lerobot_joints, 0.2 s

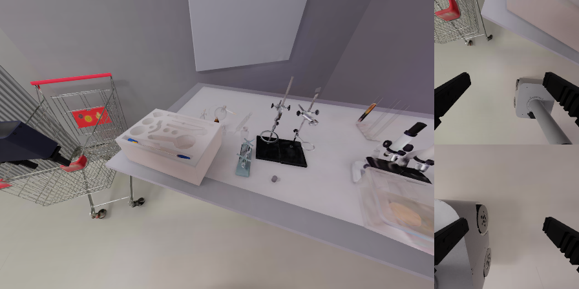R joints -96 78 100 -102 20 48 -9, 253 -423 -329, 19 0 -98, -1 -100 0, 82. L joints -45 34 -20 -109 -90 105 -57, 574 483 308, 21 2 -98, 9 -100 0, 82. Base. Camera 327 0 624, 71 1 -71, 0 -100 -1
{"right_j1.pos": -95.8, "right_j2.pos": 78.3, "right_j3.pos": 100.0, "right_j4.pos": -102.3, "right_j5.pos": 19.9, "right_j6.pos": 47.6, "right_j7.pos": -9.0, "right_grip.pos": 100, "left_j1.pos": -45.3, "left_j2.pos": 33.8, "left_j3.pos": -19.6, "left_j4.pos": -108.9, "left_j5.pos": -90.3, "left_j6.pos": 105.3, "left_j7.pos": -57.1, "left_grip.pos": 100, "forward.pos": 0.0, "left.pos": 0.0, "turn_left.pos": 0.0}

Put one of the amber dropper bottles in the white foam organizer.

{"right_j1.pos": -95.8, "right_j2.pos": 78.3, "right_j3.pos": 100.0, "right_j4.pos": -102.3, "right_j5.pos": 19.9, "right_j6.pos": 47.6, "right_j7.pos": -9.0, "right_grip.pos": 100, "left_j1.pos": -45.2, "left_j2.pos": 33.8, "left_j3.pos": -19.6, "left_j4.pos": -108.9, "left_j5.pos": -90.3, "left_j6.pos": 105.3, "left_j7.pos": -57.1, "left_grip.pos": 100, "forward.pos": 9.3, "left.pos": -1.0, "turn_left.pos": -1.1}
